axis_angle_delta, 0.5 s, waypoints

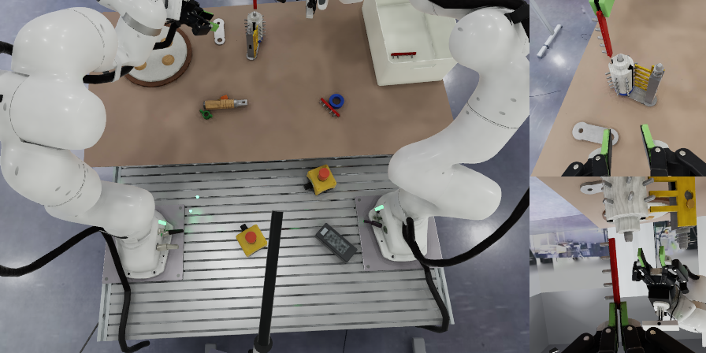R 629 -3 215, 11 96 -24, -99 12 2, 7. L 565 145 153, 26 -66 -70, -93 -36 0, 40. Camera -219 21 1083, 29 -1 -96, -6 -100 -1

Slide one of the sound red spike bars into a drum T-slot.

right position: 0.0 0.0 -1.6; rotation: -0.73 -0.61 -0.30 0.5; gripper: 0.0
left position: 0.0 0.0 0.0; rotation: 0.18 0.98 -0.13 0.1; gripper: 4.0
